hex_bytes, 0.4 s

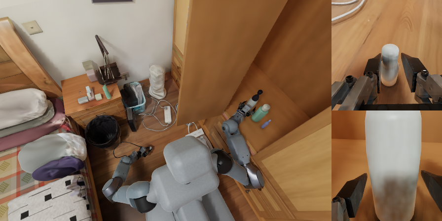R 638 1054 692, 72 12 68, 69 -1 -72, 73. L -144 1568 525, 65 50 57, 66 0 -75, 27. Camera 1632, 0 86 52, 100 0 0

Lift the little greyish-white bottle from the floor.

7FB7FB8017FB80780E43180580580080580380AFFF
